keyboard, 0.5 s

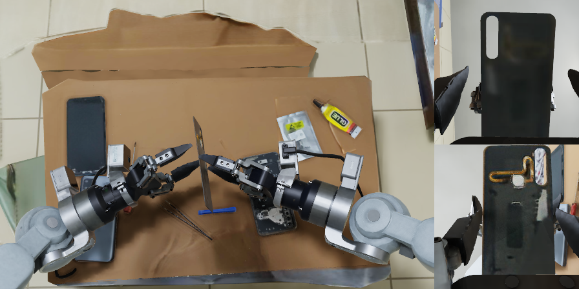R -15 1034 318, -91 15 38, 17 98 3, 73. L -34 1036 336, 89 -16 43, -16 -99 -4, 92. Camera 1211, 0 95 32, 100 0 0

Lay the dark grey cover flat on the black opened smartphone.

R> x6 L> d4 s1 x27
